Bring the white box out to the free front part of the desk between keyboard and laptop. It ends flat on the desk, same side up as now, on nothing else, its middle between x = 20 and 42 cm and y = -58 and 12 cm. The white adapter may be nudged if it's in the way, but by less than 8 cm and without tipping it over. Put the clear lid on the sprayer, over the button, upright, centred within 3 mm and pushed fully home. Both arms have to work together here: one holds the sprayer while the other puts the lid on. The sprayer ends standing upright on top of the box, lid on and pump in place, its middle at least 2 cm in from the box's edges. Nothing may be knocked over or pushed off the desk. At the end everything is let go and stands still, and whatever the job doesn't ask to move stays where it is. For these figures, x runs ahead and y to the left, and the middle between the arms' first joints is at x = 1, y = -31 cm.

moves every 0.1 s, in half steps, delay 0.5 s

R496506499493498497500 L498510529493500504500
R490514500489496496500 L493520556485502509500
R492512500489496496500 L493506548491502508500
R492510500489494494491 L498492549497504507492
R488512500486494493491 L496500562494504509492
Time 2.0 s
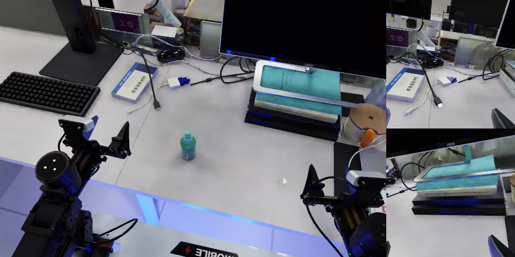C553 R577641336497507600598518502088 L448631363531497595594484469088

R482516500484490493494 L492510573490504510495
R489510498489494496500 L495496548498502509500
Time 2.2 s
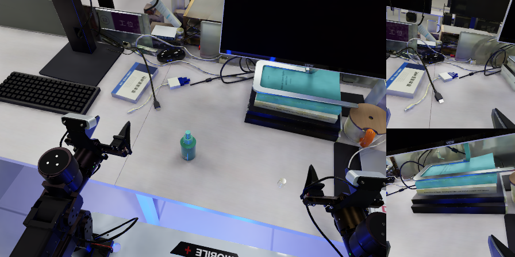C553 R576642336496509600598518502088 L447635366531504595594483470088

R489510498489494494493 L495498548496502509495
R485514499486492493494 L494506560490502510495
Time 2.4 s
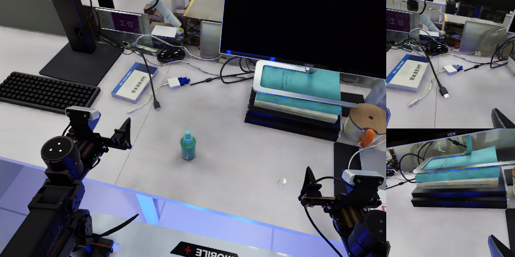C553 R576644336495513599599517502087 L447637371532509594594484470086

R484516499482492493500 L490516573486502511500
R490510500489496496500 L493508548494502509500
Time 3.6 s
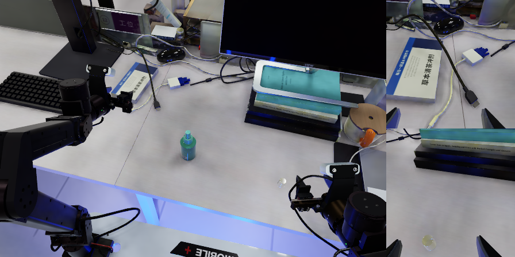C553 R569653335488540591599509510066 L444647404532539586595490469069

R485518499484492493500 L487524570482500512500
R490510500489494494500 L490520543487500509500
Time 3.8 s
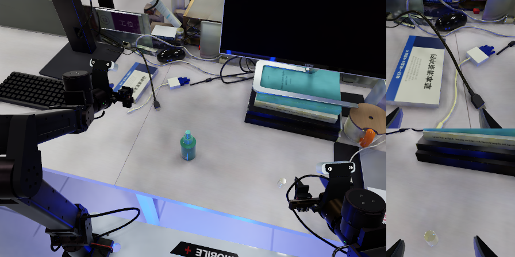C553 R568654335486544589599508511062 L443649408532543584595491469066

R491512504489496494495 L492524540485502509495
R491518506487494494495 L492524555484502511495
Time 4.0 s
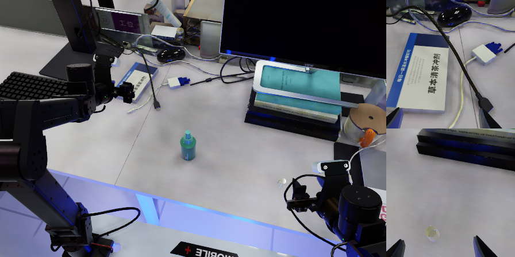C553 R567656335486549586599506513061 L443651415531549581594493468065

R489522506487494494500 L491528559482502512500
R489512506491494496500 L492524542484502509500
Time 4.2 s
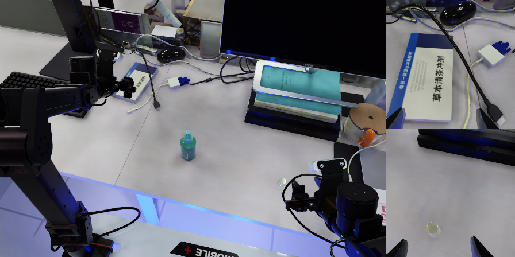C553 R566657335485553583599505515057 L442653421530554579594494468061

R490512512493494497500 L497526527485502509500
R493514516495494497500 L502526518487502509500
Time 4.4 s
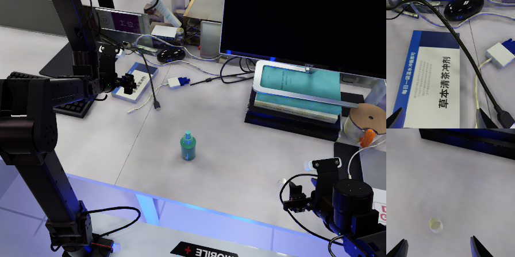C553 R565659335484557580599504516055 L441656426529558576595495468060

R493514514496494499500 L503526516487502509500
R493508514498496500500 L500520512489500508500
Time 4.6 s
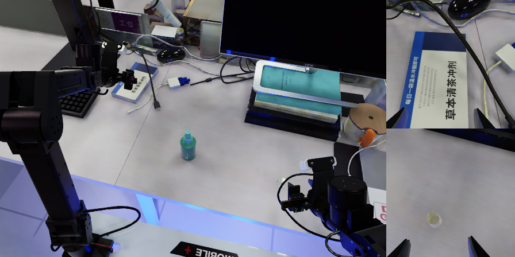C553 R565662335485562577599503517052 L440658432528563573594496467057

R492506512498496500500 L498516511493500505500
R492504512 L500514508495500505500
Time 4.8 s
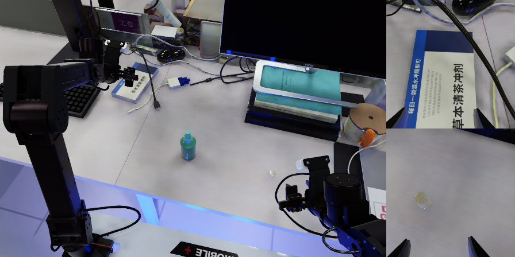C553 R564663335485565575598502518052 L440660435527566570594497467057

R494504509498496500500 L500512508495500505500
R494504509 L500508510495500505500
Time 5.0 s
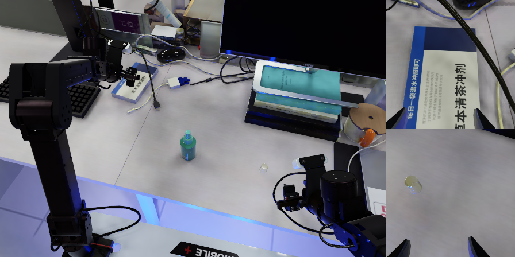C553 R563665336485567572598501520052 L440663437526570567594497467057

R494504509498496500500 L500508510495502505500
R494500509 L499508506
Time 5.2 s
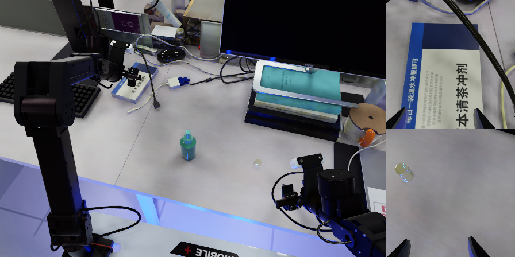C553 R563667337484569571598501520052 L441666438524573564594498466057

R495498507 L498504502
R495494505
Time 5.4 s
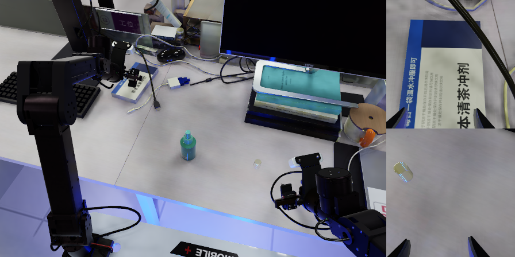C553 R563668337484570570598501521052 L441667439524574563594499466057

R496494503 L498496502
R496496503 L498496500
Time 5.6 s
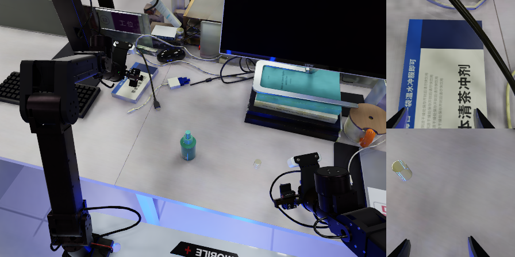C553 R563670338484571569598501521052 L441668440523576561594499466057

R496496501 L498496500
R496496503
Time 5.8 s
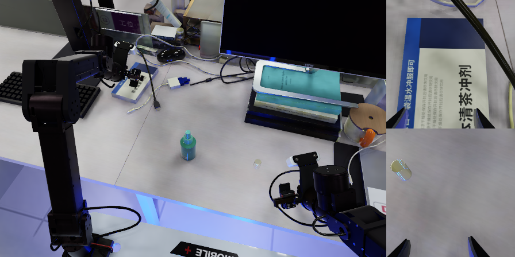C553 R563670338484571568598501522052 L441669441522577560594500466057

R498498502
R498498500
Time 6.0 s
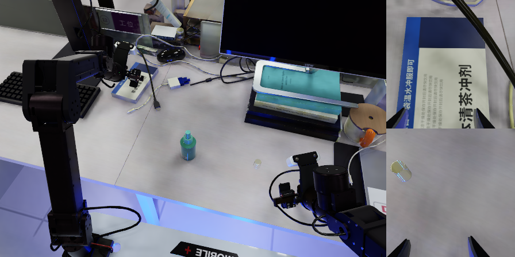C553 R563670339484571569598501522052 L441670441522577560594500465057

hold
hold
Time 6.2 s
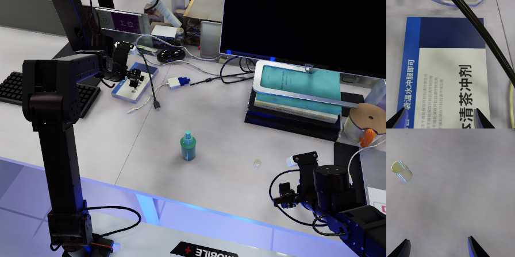C553 R563670339484571569598501522052 L441670441522577560594500465057

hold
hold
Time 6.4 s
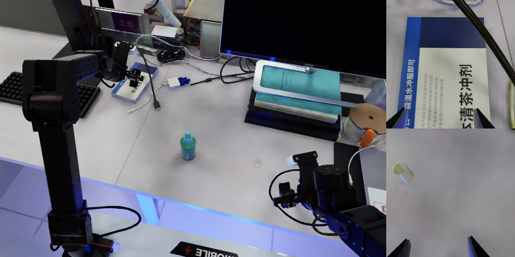C553 R562670339483571569597501522052 L441670441522577560594500465057

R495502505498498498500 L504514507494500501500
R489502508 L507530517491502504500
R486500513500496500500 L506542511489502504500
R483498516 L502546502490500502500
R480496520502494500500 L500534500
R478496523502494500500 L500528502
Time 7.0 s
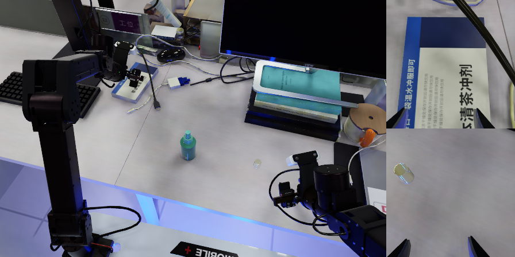C553 R562669339483571569597501523052 L441669441522577560594500465057

R474498523502494500500 L486522489
R472498524502494500500 L472522471
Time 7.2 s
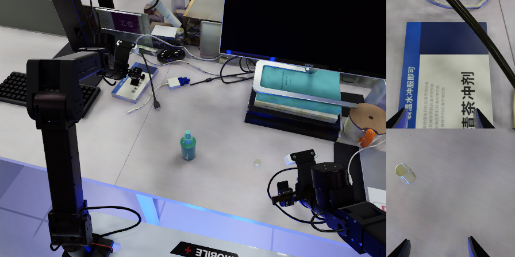C553 R561670340483572568597501523052 L441670443521578559594501465057

R473498526502494500500 L460520455
R474496525502494500500 L453522448492498502500
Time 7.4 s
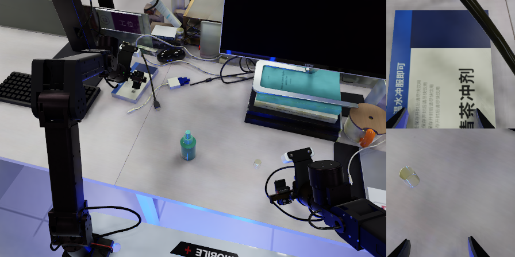C553 R559670341481572567597501525052 L442675443521580556593500464057

R474498523502494500500 L457524445491498504500
R478498521 L465524446491498504500
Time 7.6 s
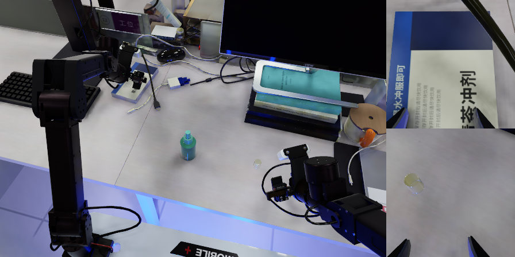C553 R558670343481572567596501527052 L442676443521580556593501464057

R483498516502496500500 L474522450490498502500
R488498513 L479522457492498502500
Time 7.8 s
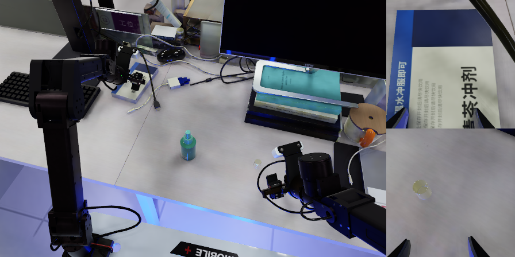C553 R554670345478572566595501530052 L441675442523578558593500463057

R490498510502496500500 L484522460492498502500
R491500508 L487522466492498502500
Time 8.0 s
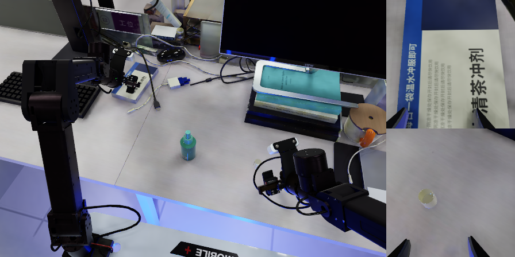C553 R552670348477572566595501532052 L437675438523578559593500463057

R491500508 L488522468492498502500
R491500506 L488520470492498502500
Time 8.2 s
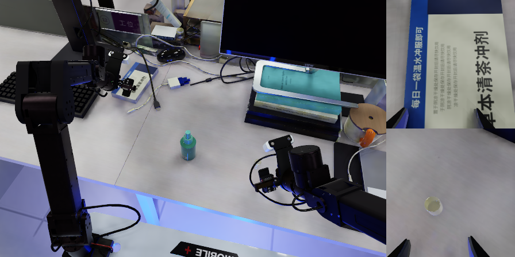C553 R550670349476572566594501533052 L435675435522578558593500464057

R493498505 L489522467490498502500
R493498505500498500500 L489522467490498502500
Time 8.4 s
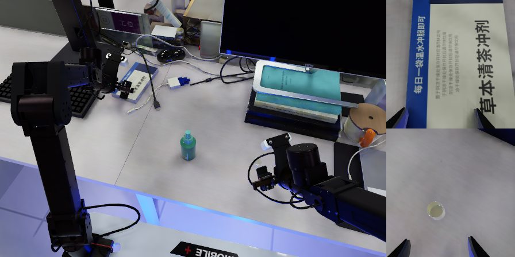C553 R549669350475571566594501534052 L433675432523578558593500464057

R495498505 L491522473490500500500
R496500503 L492522479492500500500
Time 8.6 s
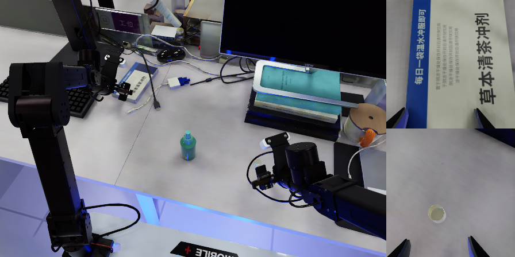C553 R548670351475571566594501535052 L432676430522578559593501464057

L494520481492498502500
L495520483492498502500
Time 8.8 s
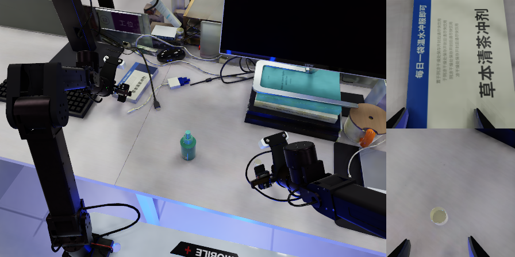C553 R547670352475571565594501535052 L432675429522578559593501464057

L495518485492498502500
L495518485492498502500
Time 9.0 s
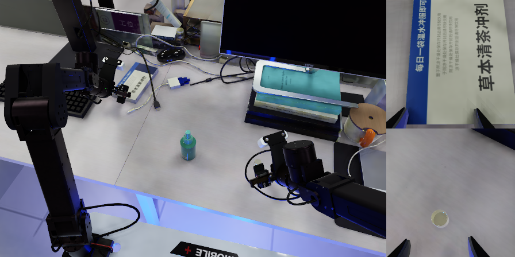C553 R547669352475571565594501535052 L432675428522578559593501464057

L495518487492498502500
L495516487492498502500
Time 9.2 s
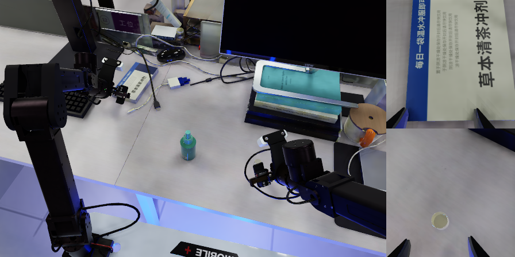C553 R547669353474571566594501535052 L431676427523578558593501463057

L496514489492498502500
L496514489494498501500
